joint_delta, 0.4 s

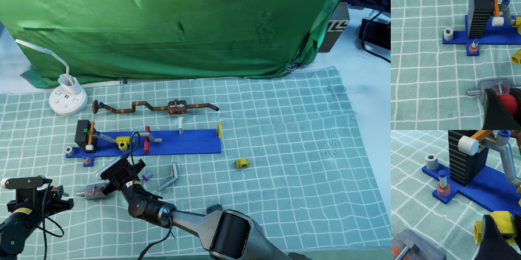R joints 68 129 -88 82 -26 -67, 327 204 75, 69 53 -50, 61 -79 0, 24. L joints 16 43 -39 -18 50 24, 223 322 190, 64 0 -77, 0 -100 0, 18. Camera 48 -27 902, 43 -3 -90, -3 -100 2

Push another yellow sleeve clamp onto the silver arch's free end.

R499482517475506509487 L487510486506499477485
